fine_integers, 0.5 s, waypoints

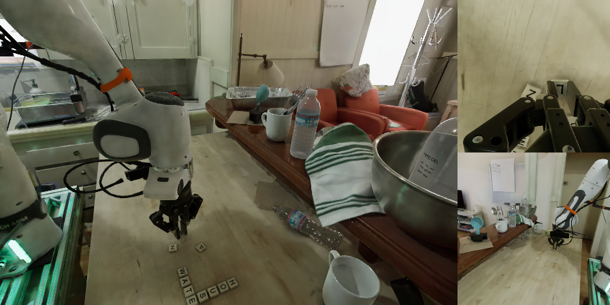R 360 -168 29, 1 -1 -100, 97 25 1, 17. Camera 283 -593 477, 39 80 -46, 90 -43 3
35983,-16822,2922,19140,24735,-7,1733

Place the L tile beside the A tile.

36985,-25202,4083,7367,30554,-8,27
